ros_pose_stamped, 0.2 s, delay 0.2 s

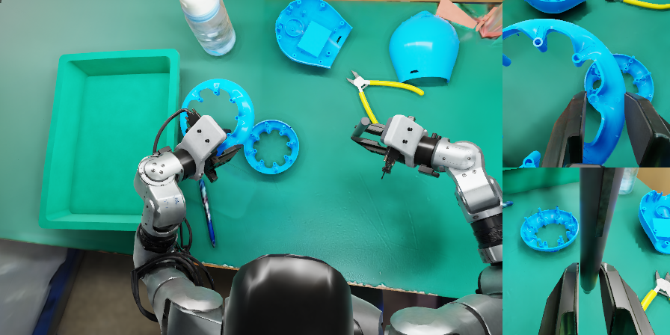R 304 -84 115, 31 87 -39, 94 -34 -1, 14. L 281 140 127, 49 -57 -66, -75 -67 3, 28. Camera 151 1 851, 11 14 -98, 6 -99 -13
right_pose: {position: {x: 0.3039, y: -0.0843, z: 0.1148}, orientation: {x: -0.684, y: -0.479, z: -0.448, w: 0.320}}
right_gripper: {position: 0.0144}
left_pose: {position: {x: 0.2811, y: 0.1404, z: 0.1271}, orientation: {x: 0.834, y: -0.367, z: 0.372, w: 0.181}}
left_gripper: {position: 0.0284}

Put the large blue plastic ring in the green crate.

right_pose: {position: {x: 0.3040, y: -0.0841, z: 0.1149}, orientation: {x: -0.684, y: -0.479, z: -0.448, w: 0.320}}
right_gripper: {position: 0.0000}
left_pose: {position: {x: 0.2883, y: 0.1726, z: 0.1273}, orientation: {x: 0.851, y: -0.336, z: 0.372, w: 0.160}}
left_gripper: {position: 0.0000}
